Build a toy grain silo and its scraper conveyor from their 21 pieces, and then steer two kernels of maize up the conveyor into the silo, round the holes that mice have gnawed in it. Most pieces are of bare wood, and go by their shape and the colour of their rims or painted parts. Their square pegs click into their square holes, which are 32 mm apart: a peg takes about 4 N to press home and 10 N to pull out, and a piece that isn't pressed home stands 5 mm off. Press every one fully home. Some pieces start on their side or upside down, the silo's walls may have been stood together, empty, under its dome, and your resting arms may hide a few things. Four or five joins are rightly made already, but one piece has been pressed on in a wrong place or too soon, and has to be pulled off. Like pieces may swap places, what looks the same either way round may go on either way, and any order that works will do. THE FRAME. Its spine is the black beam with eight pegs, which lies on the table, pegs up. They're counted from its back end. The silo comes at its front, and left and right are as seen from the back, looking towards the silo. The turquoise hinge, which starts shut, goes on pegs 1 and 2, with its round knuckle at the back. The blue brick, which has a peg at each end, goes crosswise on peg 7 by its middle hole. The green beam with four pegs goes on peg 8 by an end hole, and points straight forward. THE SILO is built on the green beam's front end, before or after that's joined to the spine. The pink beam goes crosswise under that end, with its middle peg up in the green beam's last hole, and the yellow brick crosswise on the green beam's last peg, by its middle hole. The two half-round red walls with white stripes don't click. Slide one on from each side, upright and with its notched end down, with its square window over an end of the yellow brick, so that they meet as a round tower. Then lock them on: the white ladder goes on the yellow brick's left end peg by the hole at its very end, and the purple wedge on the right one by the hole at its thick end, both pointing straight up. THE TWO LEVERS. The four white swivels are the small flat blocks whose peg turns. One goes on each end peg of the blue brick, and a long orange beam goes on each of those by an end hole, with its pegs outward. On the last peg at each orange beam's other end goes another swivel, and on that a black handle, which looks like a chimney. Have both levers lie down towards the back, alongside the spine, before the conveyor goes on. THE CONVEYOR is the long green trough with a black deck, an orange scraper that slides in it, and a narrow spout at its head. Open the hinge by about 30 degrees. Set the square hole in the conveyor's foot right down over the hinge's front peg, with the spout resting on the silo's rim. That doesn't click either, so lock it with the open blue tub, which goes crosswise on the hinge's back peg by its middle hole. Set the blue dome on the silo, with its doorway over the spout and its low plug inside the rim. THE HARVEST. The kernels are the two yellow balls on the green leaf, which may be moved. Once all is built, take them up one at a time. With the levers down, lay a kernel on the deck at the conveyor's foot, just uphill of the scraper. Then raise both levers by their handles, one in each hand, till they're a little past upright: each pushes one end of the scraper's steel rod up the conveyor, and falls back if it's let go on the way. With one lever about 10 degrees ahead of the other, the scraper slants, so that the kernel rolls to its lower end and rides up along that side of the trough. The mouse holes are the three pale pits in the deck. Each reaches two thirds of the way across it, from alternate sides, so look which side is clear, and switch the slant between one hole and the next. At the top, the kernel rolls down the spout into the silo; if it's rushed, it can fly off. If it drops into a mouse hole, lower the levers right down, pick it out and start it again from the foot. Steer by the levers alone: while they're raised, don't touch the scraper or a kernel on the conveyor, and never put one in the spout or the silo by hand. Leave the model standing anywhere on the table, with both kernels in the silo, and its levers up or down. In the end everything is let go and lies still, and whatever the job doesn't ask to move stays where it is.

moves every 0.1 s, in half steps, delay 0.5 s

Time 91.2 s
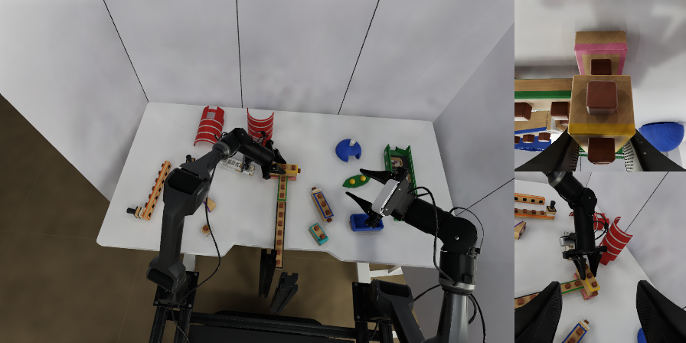C560 R562658334435537567552457574054 L528732387571571497507497600031

L502526500502496496490
L502526500500496506490
L504518498499498508490
L504508498498498506490
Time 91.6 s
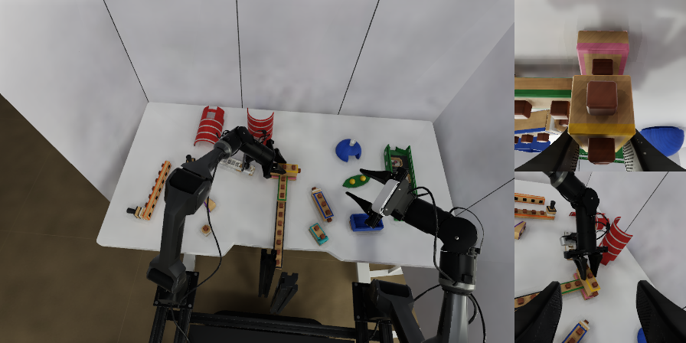C560 R562658334435537567552457574054 L528733388571570494508500600031

L504500498
L504492500
L504492500
L502494500
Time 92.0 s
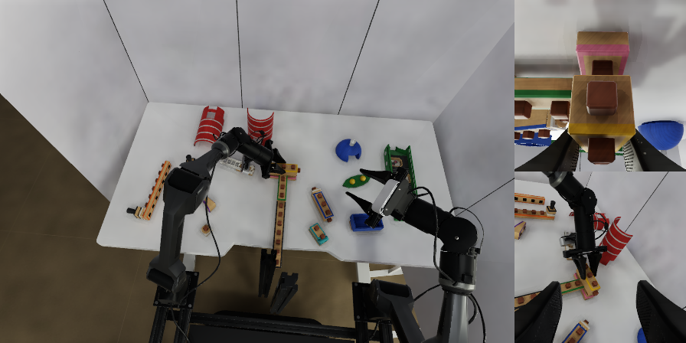C560 R562658334435537567552457574054 L528732388572570495507499600031

L504494500
L504494500
L504494500
L504494500
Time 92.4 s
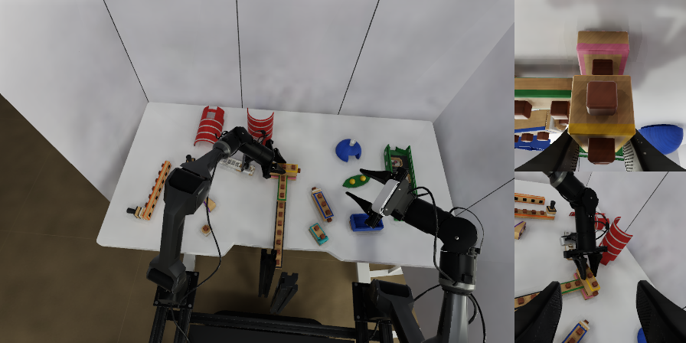C560 R562658334435537567552457574054 L527733388570571495507500600031

L504494500
L502494500
L502496500
L502496500
L502496500
L502496500
L502496500
L502496500
L502496500
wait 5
L500498500
L500500500
R503520514484504501500 L500500500500500500525
R506542526468508504500 L500500500500500500525
R511584547440520504500 L500500500502500500521
R517618567418530502500
R515644575407544494500 L486492501
R513656575407550486500 L472480502
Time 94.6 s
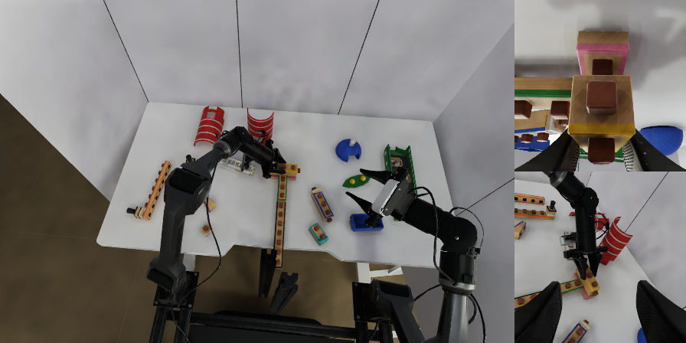C560 R562659334436539566552460575055 L527732388570571496507500600042

R509662570416556476500 L458468503
R505662566426558469500 L450464503
R496664562443560460500 L460480503
R490660559457560453500 L474494502
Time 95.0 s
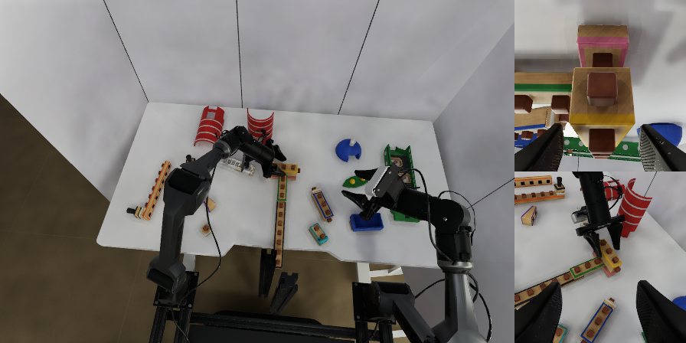C560 R563673342442561554561490578055 L528731388570571496507499600054

R488656551475546460500 L486506501
R489652545490534469500 L492510499
R490622535499516482500 L492510501
R492598525501506490500 L492508501
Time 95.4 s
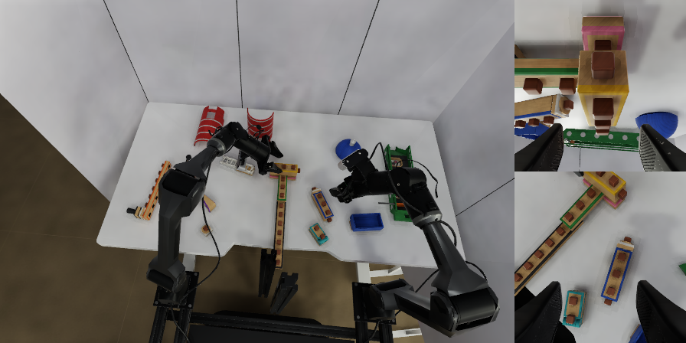C560 R562703352471591529585510552055 L522724388571570497506498600054

R495556514 L492508501
R497528508 L494506500
R498514502 L496504500
R500510500
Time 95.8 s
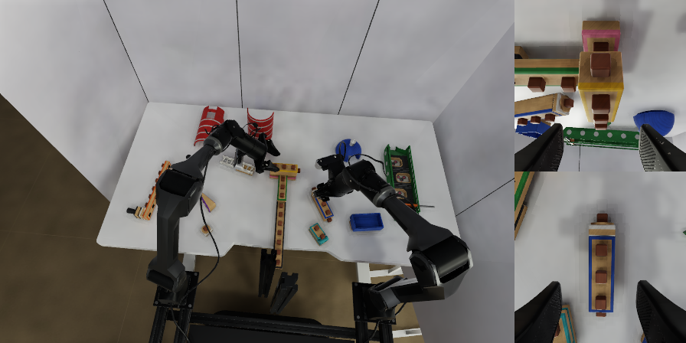C560 R560724358491597524594501534055 L522724388571570496507498600054

R500510500
R500512500
R502510498
R502506498
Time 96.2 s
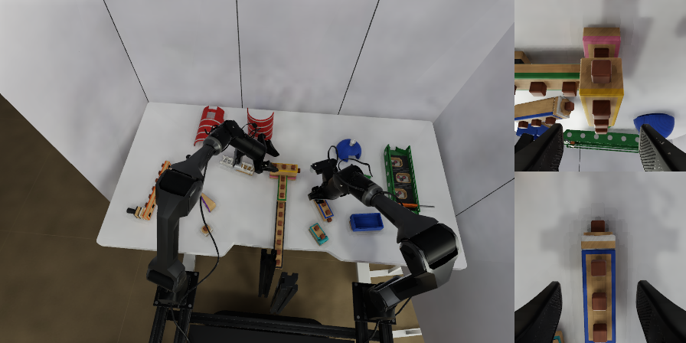C560 R559730360492596525594499534055 L521725388570571496507499600054

hold
hold
hold
R498518504 L495480512502496500500
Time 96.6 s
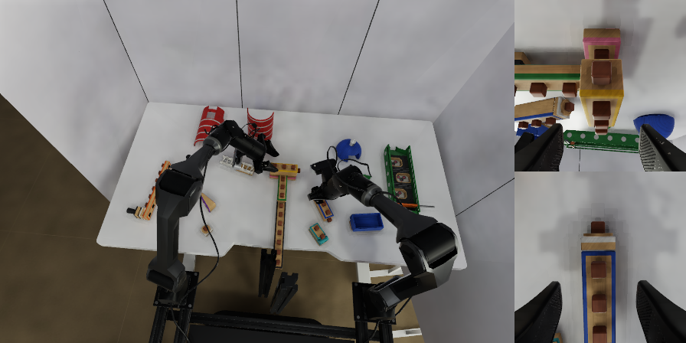C560 R559731360493596525594498535055 L521725388570571496507499600054

R495534510 L488460525504490498500
R495544512 L469416544510480495500
R495544512 L452378559516474493500
R497536512 L424358559518466493500
R497528510 L403356551518462495500
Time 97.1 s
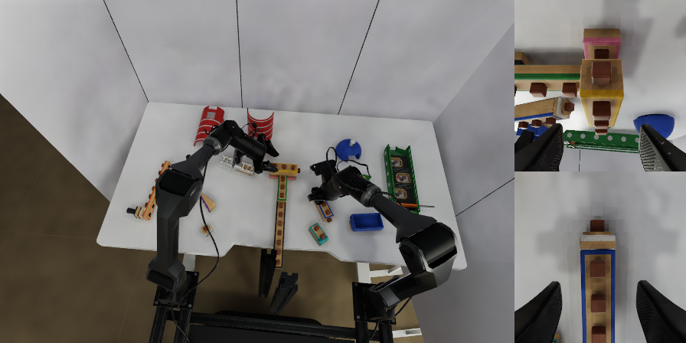C560 R559731360493596525594498535055 L520725388570571496506499600054

R499516508 L379406514508464499500
R500506504 L363454486500466502500
L376524451490478505500
L397570429484488505500
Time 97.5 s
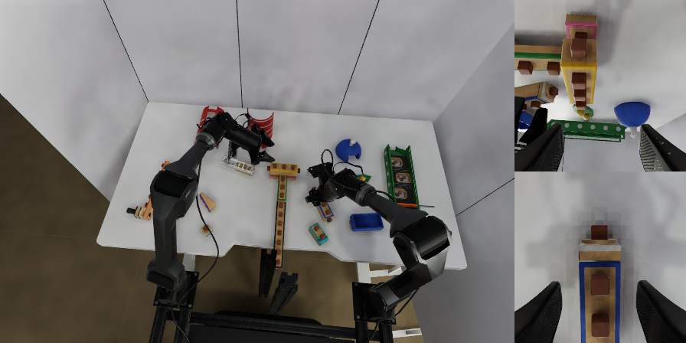C560 R558739362493597525594498535055 L512708397571569511491493599054

R502500502500500502460 L435576432486496503500
R502500500500500502460 L462558447492498501500
R502500500500500500460 L484524475
R502500500500500500469 L496504494
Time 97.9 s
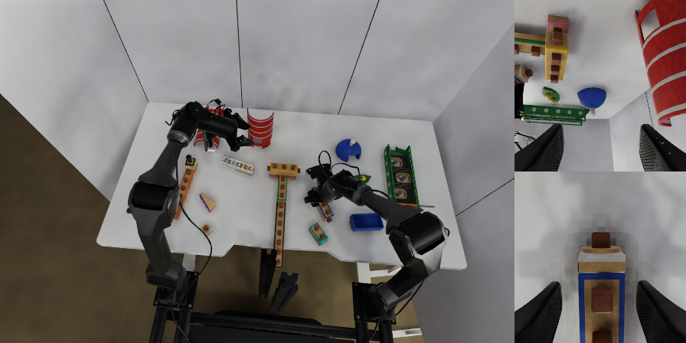C560 R558741362493597525594498535055 L490702394567571523473495596054

R502500500500500500469 L501492508506498498500
R500500500500500500469 L503490510506498498500
L503490510506498498500
L503490512506498498500
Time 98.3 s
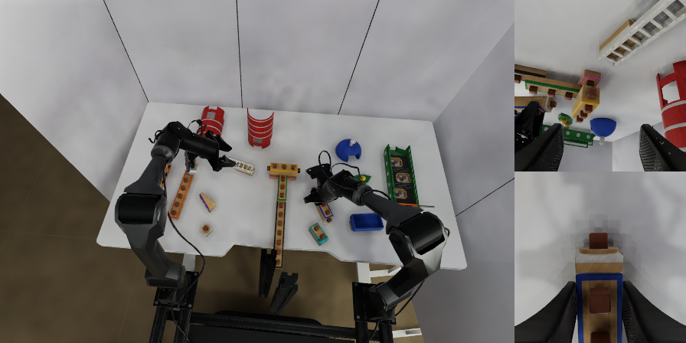C560 R558741363493596525594498535031 L483712384566574516473503596054

R500482498 L503492510506498498500
R500464498 L501494508
R476428500498480500490 L500496506
R450396505498462498490
R408400502498428498490
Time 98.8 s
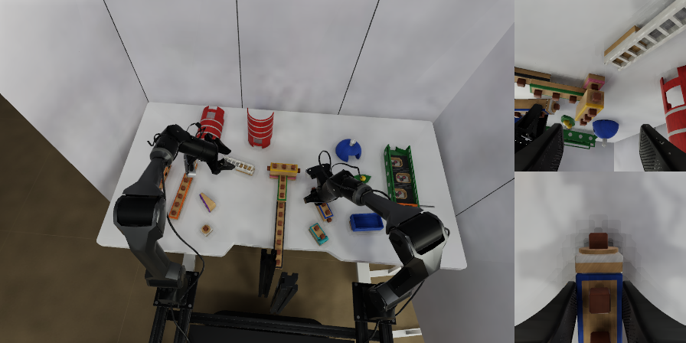C560 R558741363493596525594498535031 L483712384566573517473502596054

R377418493498402496490
R360450480498386498490
R355472468498382498490
R369502463500390500490
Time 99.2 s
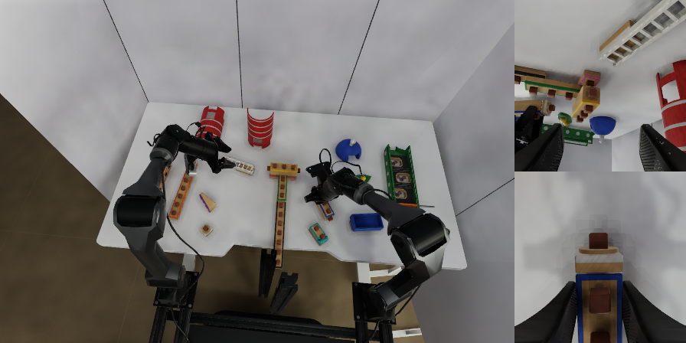C560 R554731364491597523589497546031 L483711384566572518473501596054

R381522460502400502490
R420532470500432502490
R452534479500460502490
R475522490500484502490
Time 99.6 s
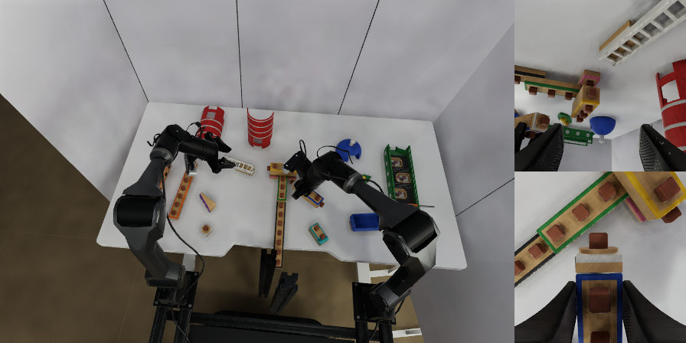C560 R535724363480597516554497584031 L483711384566572518473500596054

R482514495502492504490
R486508495
R490502495
R492498497
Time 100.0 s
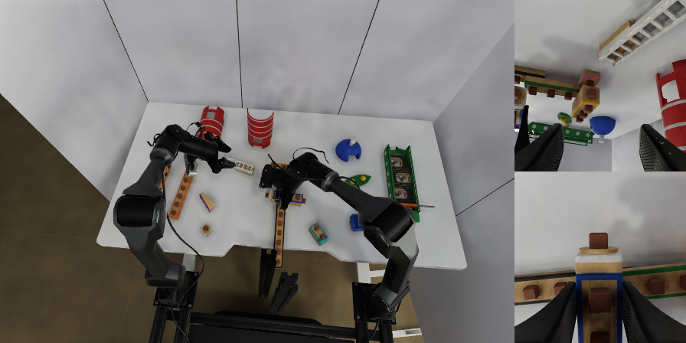C560 R521730358475597504512499599031 L483711385566572519473500596054

R492496497
R492496497
R492496497
R494496498
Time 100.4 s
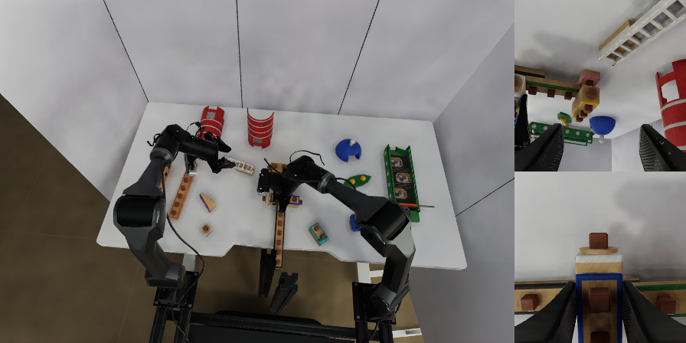C560 R520732357475597505510498599031 L483711385566572519473500596054

R496498500
hold
hold
hold
hold
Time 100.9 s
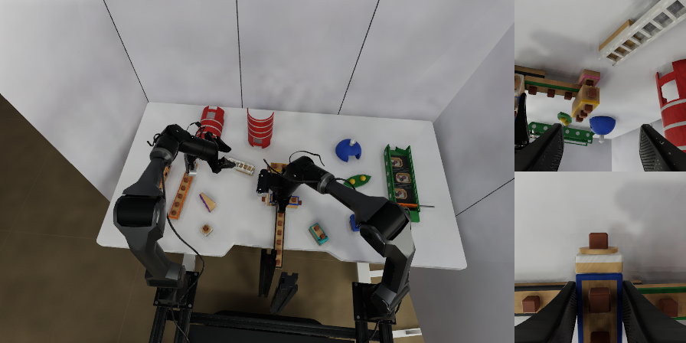C560 R520732357474597504509498600031 L483711385566572519473500596054

hold
R494504496
R489514491
R492516495
R498520498
R504520498
R506520498
R506516498
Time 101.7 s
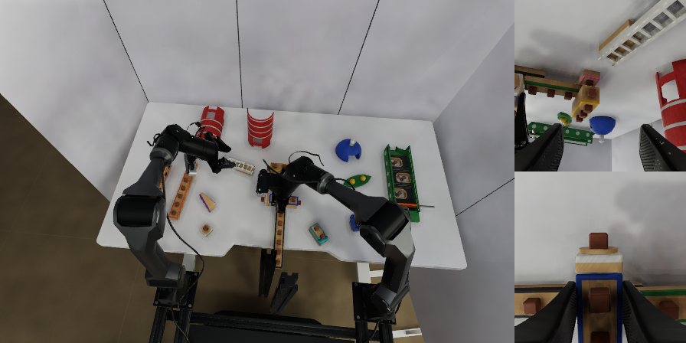C560 R518732357473596505508497600031 L483711385566572519473500596054

R506512498
R506508498
R508508497
R506508498
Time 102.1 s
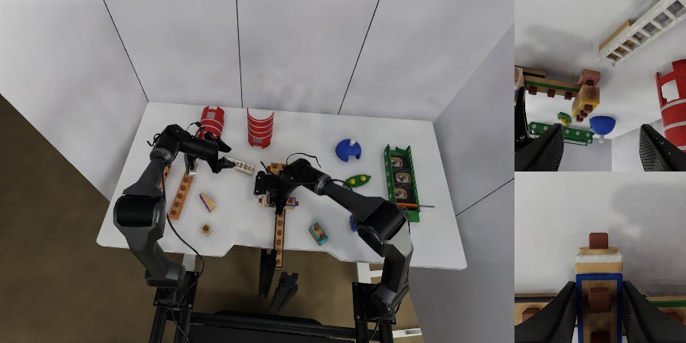C560 R518734357473596505508497600031 L483711385566572519473500596054

R506508498
R506508498
R506508498
R504508496
R504506496
R504506496
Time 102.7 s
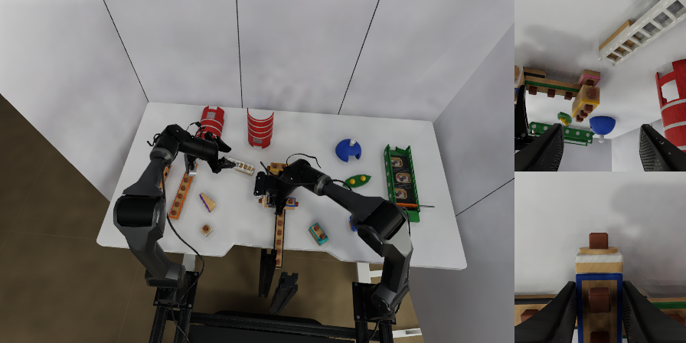C560 R518734357473596505508497600031 L483711385566572519473500596054

R504506498
R504506496
R504506496
R504506496
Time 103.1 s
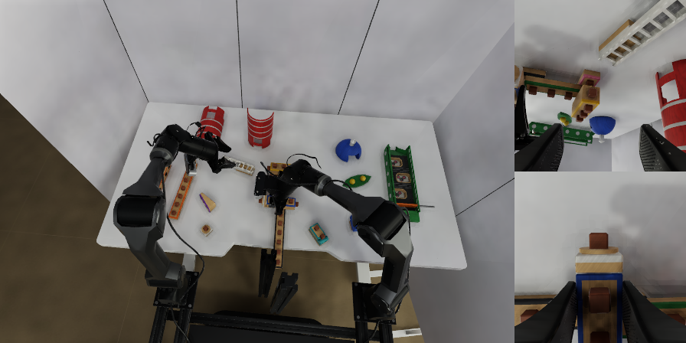C560 R518734356473596505509497600031 L483711385566572519473500596054

R504504498
R504506498
R502506496
R502504496
R502504498
R504504498
R502504498
R502504498
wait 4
R506490500
R510476501500500498490
R517464507
R521454515500504498490
R513454519
R502454522508504503490
R492456523511502507490
R488456523511502509490
R483462519511500509490
R479468516513498509490
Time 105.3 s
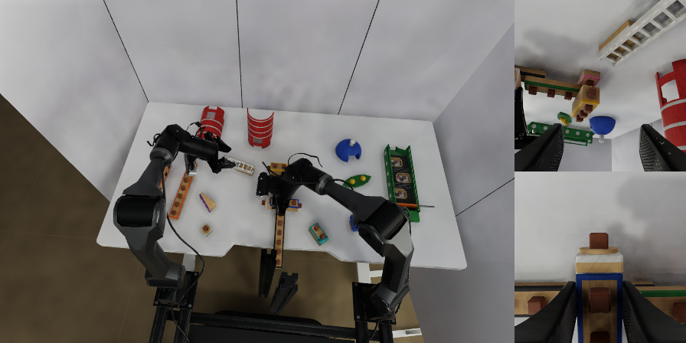C560 R522734355477597500509502600031 L483711385566572519473500596054

R481480509511498509490
R480488503509498507490
R480492501509498507490
R478492498509498507490
